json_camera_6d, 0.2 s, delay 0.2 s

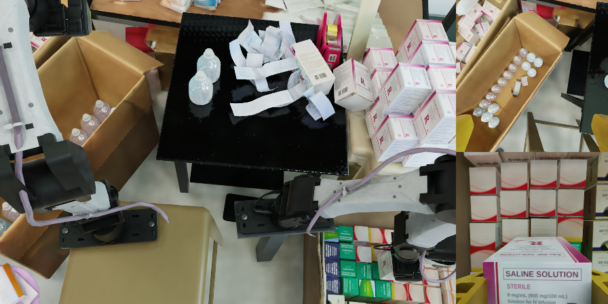R 450 271 1068, 33 42 84, -6 90 -42, 61. L -307 -218 724, -8 -7 99, 100 -6 8, 94. Camera 895, 4 -42 -91
{"right": {"position": [0.450, 0.271, 1.068], "rotation": [0.940, -0.087, -0.329, -0.064, 0.904, -0.422], "gripper": 0.061}, "left": {"position": [-0.307, -0.218, 0.724], "rotation": [-0.058, -0.996, -0.070, 0.995, -0.063, 0.077], "gripper": 0.094}}

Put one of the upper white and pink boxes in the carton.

{"right": {"position": [0.446, 0.273, 1.073], "rotation": [0.943, -0.080, -0.322, -0.065, 0.908, -0.414], "gripper": 0.054}, "left": {"position": [-0.307, -0.218, 0.724], "rotation": [-0.058, -0.996, -0.071, 0.995, -0.063, 0.077], "gripper": 0.094}}
